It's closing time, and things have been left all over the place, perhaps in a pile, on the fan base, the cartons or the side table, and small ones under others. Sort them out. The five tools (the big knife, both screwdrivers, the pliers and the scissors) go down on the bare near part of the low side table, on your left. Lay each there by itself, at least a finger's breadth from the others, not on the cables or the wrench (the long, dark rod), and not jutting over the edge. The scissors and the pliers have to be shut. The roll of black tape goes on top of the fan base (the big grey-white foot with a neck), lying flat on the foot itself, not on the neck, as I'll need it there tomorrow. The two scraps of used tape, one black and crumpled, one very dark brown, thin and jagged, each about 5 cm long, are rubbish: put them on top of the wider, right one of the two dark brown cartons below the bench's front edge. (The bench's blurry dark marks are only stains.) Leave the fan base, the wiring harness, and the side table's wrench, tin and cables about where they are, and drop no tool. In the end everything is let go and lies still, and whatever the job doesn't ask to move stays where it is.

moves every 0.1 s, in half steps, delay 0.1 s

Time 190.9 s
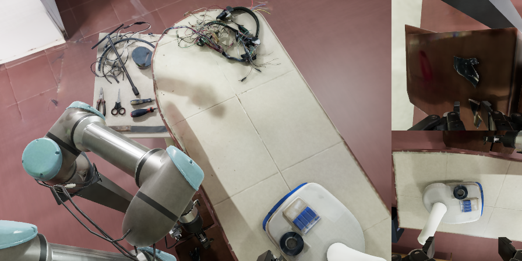C571 R550680232542587526445502584087 L510828246536577447457564564033

L485466523
L484466525
L484464525500500500540
L483464527500500500540
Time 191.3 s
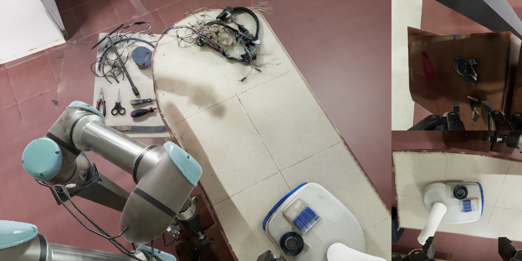C571 R550680232542587526445502584087 L508824249536577447458564564033

L483464527500500500540
L487472520500500500540
L491480513500500500540
L495488508500500500529
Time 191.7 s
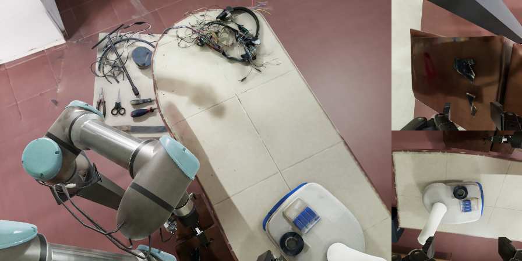C571 R550680232542587526445502584087 L506820252536577447457564564073

L497494505500500500515
L498496503500502500514
L499498502500502500509
hold
